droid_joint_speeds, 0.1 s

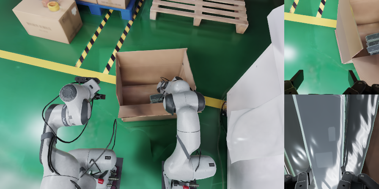R joints 8 56 -5 -96 28 137 60, 575 -170 70, -23 24 -94, -96 -21 18, 51. L joints 5 -63 5 -163 1 126 7, 348 297 581, 46 0 -89, -1 -100 0, 88. Camera -130 -9 1464, 50 3 -86, 7 -100 1

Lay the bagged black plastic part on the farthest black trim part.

[-0.07, 0.08, -0.02, 0.08, -0.01, -0.05, -0.05, 0.86, 0.00, 0.00, 0.00, 0.00, 0.00, 0.00, 0.00, 0.00]
